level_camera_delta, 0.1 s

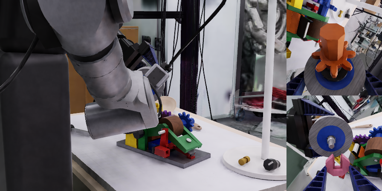R -15 227 989, 10 9 99, 76 64 -14, 41. L 10 194 1057, 60 56 -57, 65 -76 -7, 90. Camera 385, 0 21 98, 100 0 0

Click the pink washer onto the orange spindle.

R492498507506500500459 L500500500500500500460
